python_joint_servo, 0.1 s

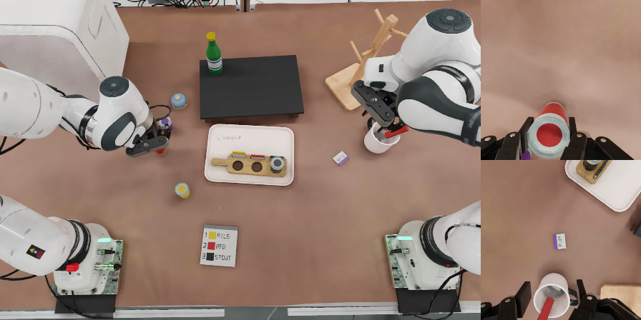R joints 33 -31 -1 -151 -1 120 -90, 307 -335 262, 1 0 -100, 83 56 0, 58. L joints -28 2 -4 -159 -2 161 131, 333 327 55, 0 0 -100, -35 94 1, 44. Camera -96 26 1037, 35 1 -94, -1 -100 -2
right.servo_j([0.570, -0.545, -0.018, -2.642, -0.016, 2.086, -1.570])
right.gripper.move(0.058)
left.servo_j([-0.483, 0.035, -0.061, -2.772, -0.036, 2.805, 2.288])
left.gripper.move(0.044)

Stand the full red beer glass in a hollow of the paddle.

left.servo_j([-0.516, -0.089, -0.078, -2.750, -0.047, 2.661, 2.244])
left.gripper.move(0.004)
